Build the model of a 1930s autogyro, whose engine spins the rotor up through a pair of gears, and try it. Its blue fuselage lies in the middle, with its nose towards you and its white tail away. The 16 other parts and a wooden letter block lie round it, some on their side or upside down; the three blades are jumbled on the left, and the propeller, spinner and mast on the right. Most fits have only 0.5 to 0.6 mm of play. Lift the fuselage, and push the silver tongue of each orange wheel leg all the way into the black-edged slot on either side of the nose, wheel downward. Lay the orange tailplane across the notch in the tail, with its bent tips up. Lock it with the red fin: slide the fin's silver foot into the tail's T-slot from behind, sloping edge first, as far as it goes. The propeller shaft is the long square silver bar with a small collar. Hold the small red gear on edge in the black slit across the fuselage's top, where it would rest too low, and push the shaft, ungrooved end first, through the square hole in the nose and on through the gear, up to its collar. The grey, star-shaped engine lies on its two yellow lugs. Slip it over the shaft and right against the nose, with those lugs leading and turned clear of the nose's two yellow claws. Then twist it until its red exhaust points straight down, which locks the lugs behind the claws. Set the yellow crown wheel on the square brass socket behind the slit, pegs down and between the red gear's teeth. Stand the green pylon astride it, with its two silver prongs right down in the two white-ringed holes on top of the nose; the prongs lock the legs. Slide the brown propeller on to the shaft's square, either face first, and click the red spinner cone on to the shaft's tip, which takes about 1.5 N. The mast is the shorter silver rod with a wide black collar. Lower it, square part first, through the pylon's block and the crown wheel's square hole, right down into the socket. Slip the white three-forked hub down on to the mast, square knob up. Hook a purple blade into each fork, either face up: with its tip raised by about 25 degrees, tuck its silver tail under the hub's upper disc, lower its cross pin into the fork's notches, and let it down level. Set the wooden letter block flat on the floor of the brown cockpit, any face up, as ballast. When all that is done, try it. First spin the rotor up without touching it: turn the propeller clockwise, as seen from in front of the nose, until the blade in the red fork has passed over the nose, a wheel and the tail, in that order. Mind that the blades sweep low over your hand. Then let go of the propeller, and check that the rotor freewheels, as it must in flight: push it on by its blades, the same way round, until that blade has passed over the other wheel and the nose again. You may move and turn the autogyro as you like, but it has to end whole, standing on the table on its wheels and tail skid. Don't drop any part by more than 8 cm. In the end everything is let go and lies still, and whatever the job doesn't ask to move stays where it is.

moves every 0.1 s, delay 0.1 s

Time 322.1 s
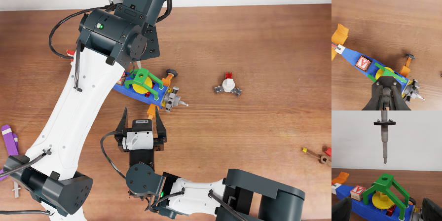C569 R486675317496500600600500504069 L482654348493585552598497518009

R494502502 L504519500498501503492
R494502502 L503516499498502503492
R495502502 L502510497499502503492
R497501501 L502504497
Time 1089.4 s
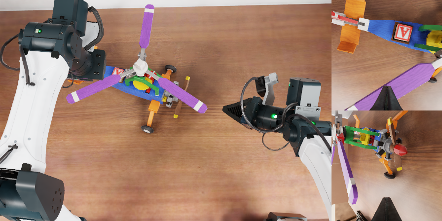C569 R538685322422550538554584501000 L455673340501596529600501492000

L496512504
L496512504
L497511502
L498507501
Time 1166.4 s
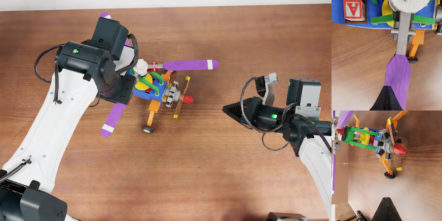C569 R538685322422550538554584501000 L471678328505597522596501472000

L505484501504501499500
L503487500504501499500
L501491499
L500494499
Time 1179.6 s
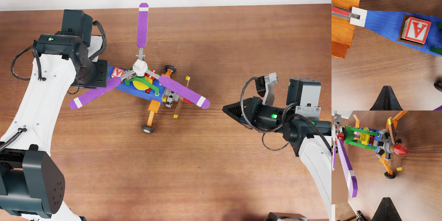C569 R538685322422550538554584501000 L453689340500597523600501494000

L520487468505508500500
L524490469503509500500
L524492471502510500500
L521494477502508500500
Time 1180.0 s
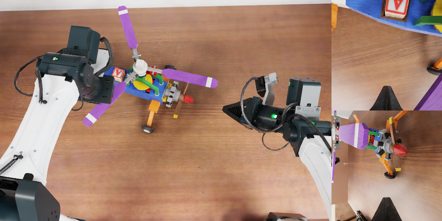C569 R538685322422550538554584501000 L459687330503597524599501485000

L518494482502507500500
L516494485502507500500
L516494486502507500500
L517494487502507500500
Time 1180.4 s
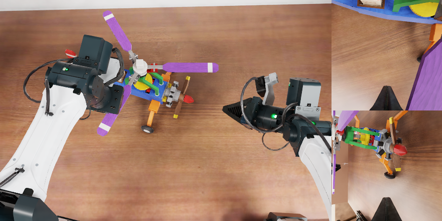C569 R538685322422550538554584501000 L464687326504597524598501479000

L517493487502507500500
L514484489502506500500
L512475489502505500500
L508463493503504500500
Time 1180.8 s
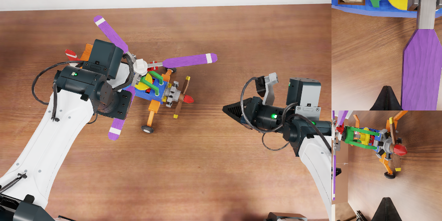C569 R538685322422550538554584501000 L469687321505598521596501473000

L506451500506502499500
L504460503506501498500
L504474502505501499500
L503486500503501499500
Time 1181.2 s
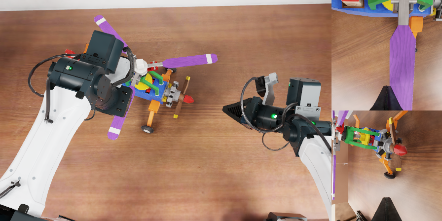C569 R538685322422550538554584501000 L470678321506597523596501472000

L503488499503501500500
L503489499503501500500
L503489500503501500500
L502490500503501499500
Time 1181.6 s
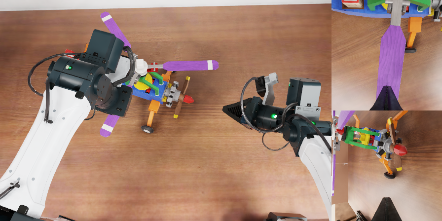C569 R538685322422550538554584501000 L470676321506597524596501471000

L501492499
L500495499
L500496499
hold
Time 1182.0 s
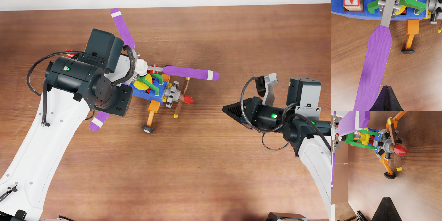C569 R538685322422550538554584501000 L470675321507596526596501471000

hold
hold
hold
hold
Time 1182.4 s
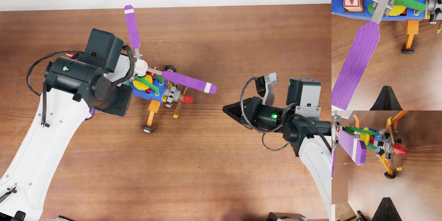C569 R538685322422550538554584501000 L470674321507596526596501471000

hold
hold
hold
hold
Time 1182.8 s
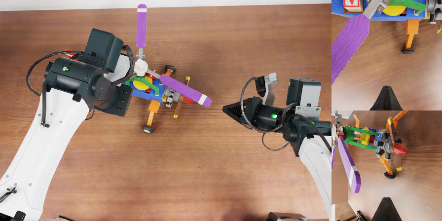C569 R538685322422550538554584501000 L470674321507596526596501471000

hold
hold
hold
hold
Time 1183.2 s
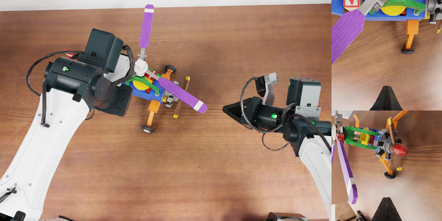C569 R538685322422550538554584501000 L470674321507596526596501471000

hold
L493490515500497500500
L487479530500494500500
L484487541500492500500
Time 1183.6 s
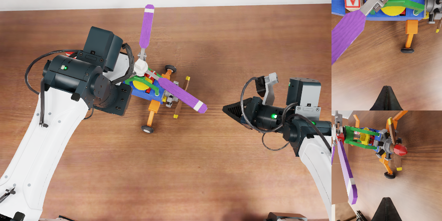C569 R538685322422550538554584501000 L470669324507596528596501472000

L483505540498492501500
L485516531496493501500
L487515524496494501500
L489515519497495501500
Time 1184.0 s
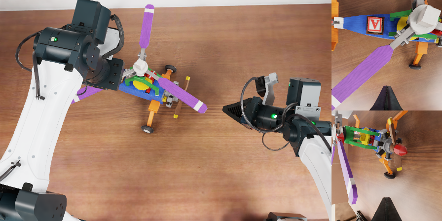C569 R538685322422550538554584501000 L466668334505596529598501479000

L491516516497496500500
L492518514497496500500
L493517514498496500500
L494516514498497500500
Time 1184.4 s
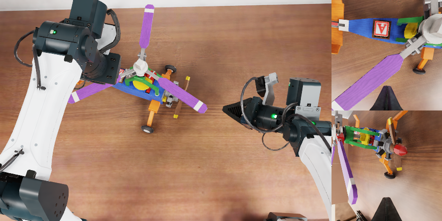C569 R538685322422550538554584501000 L464670338504596528598501482000

L494517513498497500500
L493517513498496501500
L493517512498496501500
L494516509497497500500
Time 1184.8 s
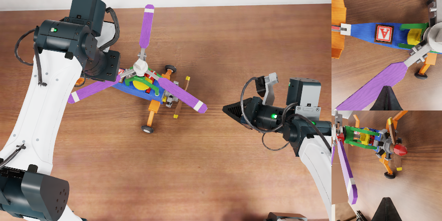C569 R538685322422550538554584501000 L463671340504596529598501482000

L495515508497497500500
L495514506497497500500
L496513506497497500500
L496513506497497500500
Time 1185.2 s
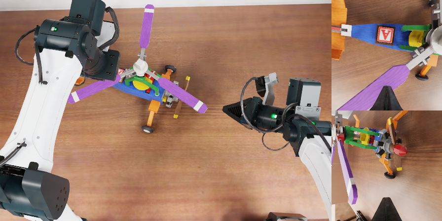C569 R538685322422550538554584501000 L463672341504596528599501483000

L496513506497497500500
L497510505
L498505503
L499501501
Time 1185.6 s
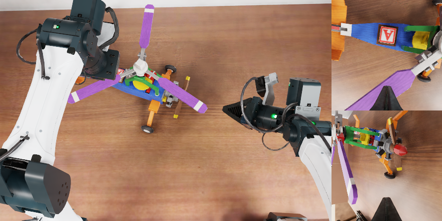C569 R538685322422550538554584501000 L462675342503597526599501484000

hold
hold
hold
L497504512500499500500
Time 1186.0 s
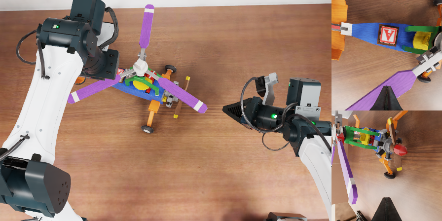C569 R538685322422550538554584501000 L462675342503597526599501485000

L494508523501498501500
L494517520
L497523509
L500524495
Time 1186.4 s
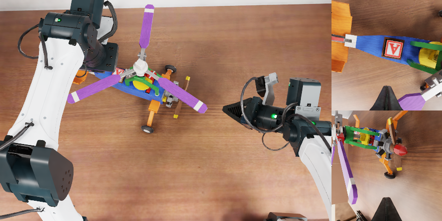C569 R538685322422550538554584501000 L461679350503595530599501488000

L500528484496501501500
L502517473497503501500
L506502466499504500500
L512491462501506500500
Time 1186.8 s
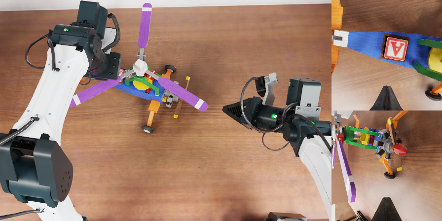C569 R538685322422550538554584501000 L460688346502597524599501488000

L518489462502508500500
L521494466502509500500
L520498470500508500500
L517499475500507500500
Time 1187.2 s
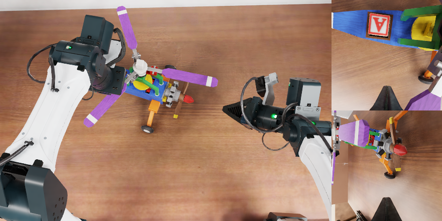C569 R538685322422550538554584501000 L465686337504596526598501481000

L516499478500507500500
L515497480500507500500
L515496482500507500500
L512487483500506500500
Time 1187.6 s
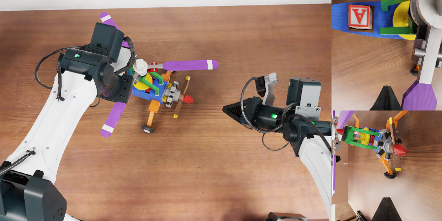C569 R538685322422550538554584501000 L470686333506596526597501476000

L509478484500505501500
L505467488501504500500
L505456495504503499500
L504466497504502499500
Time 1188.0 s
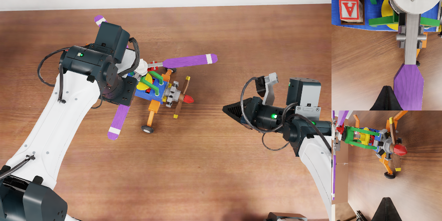C569 R538685322422550538554584501000 L472681330506597523596501473000

L504480497503502499500
L503492494
L503494493
L503494493
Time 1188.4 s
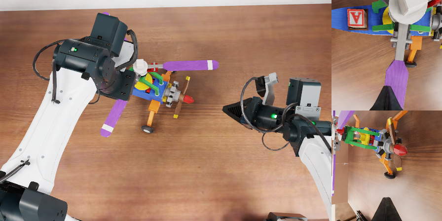C569 R538685322422550538554584501000 L472676330506597525596501473000

L503494493
L502494495
L501493497
L500495498
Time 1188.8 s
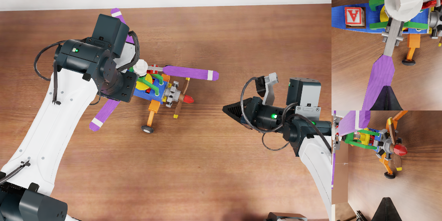C569 R538685322422550538554584501000 L472675329506597525596501472000

L500497499
hold
hold
hold
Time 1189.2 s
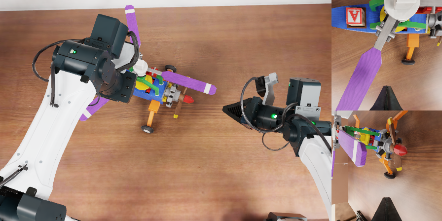C569 R538685322422550538554584501000 L472674329507596526596501472000

hold
hold
hold
hold
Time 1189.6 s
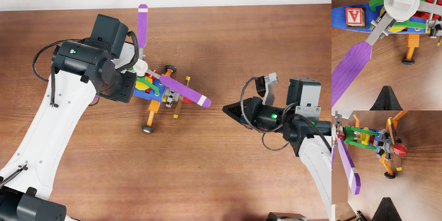C569 R538685322422550538554584501000 L472674329507596526596501471000

hold
hold
hold
hold
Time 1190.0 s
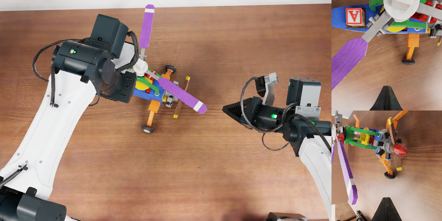C569 R538685322422550538554584501000 L472674329507596526596501471000

hold
L492490510500497500500
L483479520500494500500
L480487529501492500500
L478506530498491500500
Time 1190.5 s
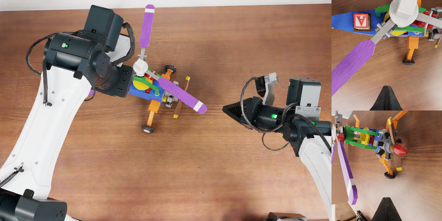C569 R538685322422550538554584501000 L469666333507595530597501475000

L481519523495492501500
L484518519496494501500
L488517514497495501500
L490516513498496501500
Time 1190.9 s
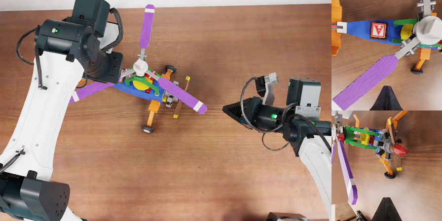C569 R538685322422550538554584501000 L465669338504596528598501481000

L492518513498496500500
L491520511497496500500
L491521510496496501500
L491524508495496501500
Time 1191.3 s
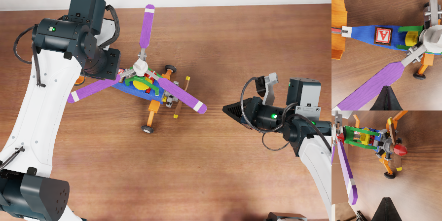C569 R538685322422550538554584501000 L464669340504595530598501482000

L492525508495497501500
L493523506495497501500
L494522504494497501500
L494522503494498501500
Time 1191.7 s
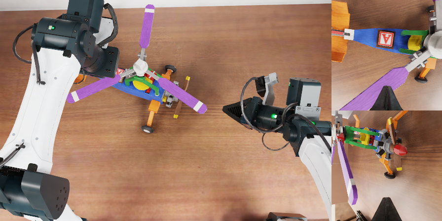C569 R538685322422550538554584501000 L463670342504595531599501483000

L494522503495498501500
L494520502495498501500
L495520501495498501500
L496517500495498501500
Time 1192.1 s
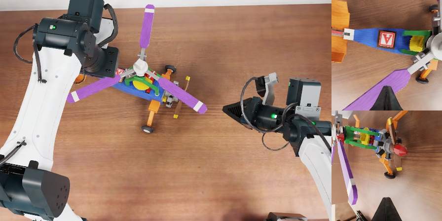C569 R538685322422550538554584501000 L462673342504596529599501484000

L497511501497499500500
L498505501
hold
hold
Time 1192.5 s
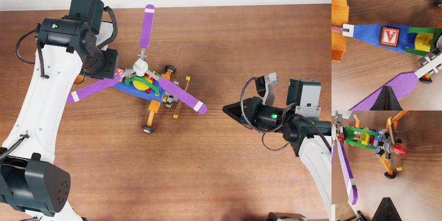C569 R538685322422550538554584501000 L461675342503596526599501485000

hold
hold
L498503511500498500500
L496507522
L496515522
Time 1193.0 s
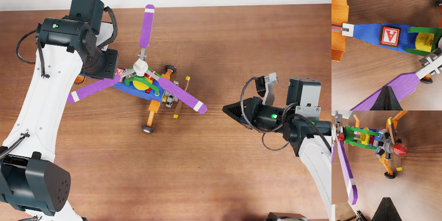C569 R538685322422550538554584501000 L461678344502597524599501486000

L498517515
L500515501
L501518490
L504507479501501500500
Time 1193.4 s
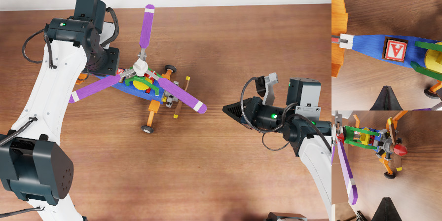C569 R538685322422550538554584501000 L460688347502597524599501487000

L507492472503503500500
L512482469505505499500
L519481470505507499500
L521486474504507499500
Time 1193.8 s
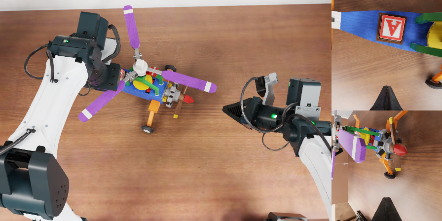C569 R538685322422550538554584501000 L461689339502597523599501484000

L520490478503507499500
L518491483503506499500
L517490485503506499500
L517489488503506499500
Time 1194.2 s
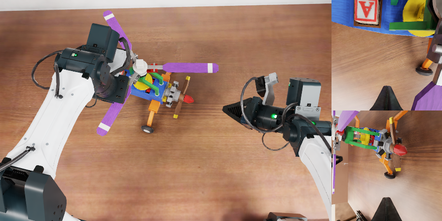C569 R538685322422550538554584501000 L467688332504597523597501477000

L517488489503506499500
L513479491503504499500
L510469492503503499500
L507458495504502499500
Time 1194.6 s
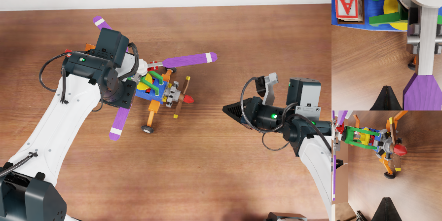C569 R538685322422550538554584501000 L471688328505598520596501472000

L507447503507501498500
L506457504507501498500
L505472504506501498500
L504484501504501499500
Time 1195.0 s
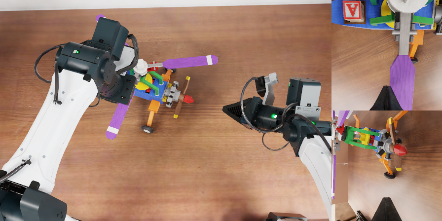C569 R538685322422550538554584501000 L471678329506597523596501471000

L504486500503501499500
L504486500504501499500
L504486500504501499500
L503488501503500499500
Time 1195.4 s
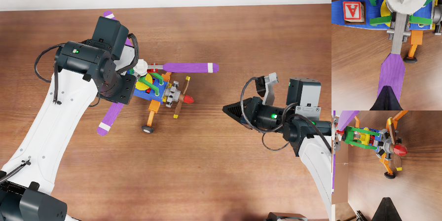C569 R538685322422550538554584501000 L472677328506597523596501471000

L501489500503500499500
L500492500
L500496499
hold
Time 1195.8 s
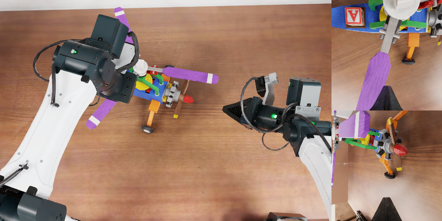C569 R538685322422550538554584501000 L472675329507596525596501471000

hold
hold
hold
hold
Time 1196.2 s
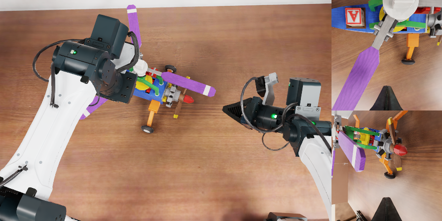C569 R538685322422550538554584501000 L472674329507596526596501471000

hold
hold
hold
hold
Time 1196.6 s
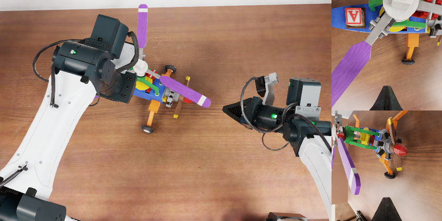C569 R538685322422550538554584501000 L472674329507596526596501471000

hold
hold
hold
hold
